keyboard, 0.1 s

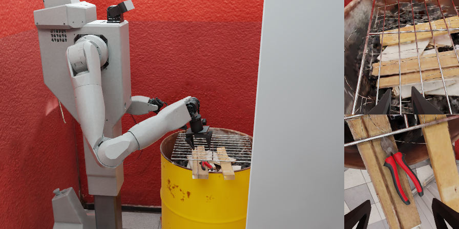R 138 753 1619, 23 97 2, 92 -22 -31, 74. L 74 817 2020, 79 61 -7, -10 1 -99, 25. Camera 1035, 0 34 94, 100 0 0

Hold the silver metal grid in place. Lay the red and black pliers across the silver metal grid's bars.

R> d4 f2 w4 k2 q2 j2 x5 L> a1 f3 w1 x1
